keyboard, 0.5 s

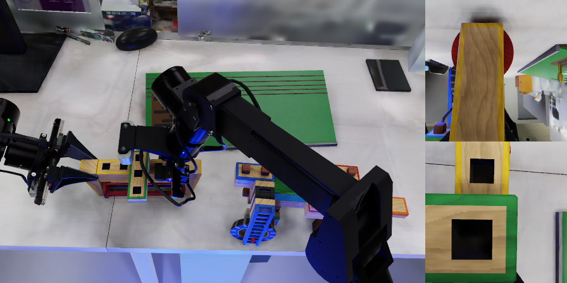R -63 612 358, -39 92 2, -5 -4 100, 31. L -192 607 354, 86 50 4, -4 -1 100, 31. Camera 700, 4 82 57, 100 -5 0

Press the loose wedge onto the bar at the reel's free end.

R> d29 f9 w7 k2 e3 l4 x31 L> a10 f4 k1 q1 j2 x31
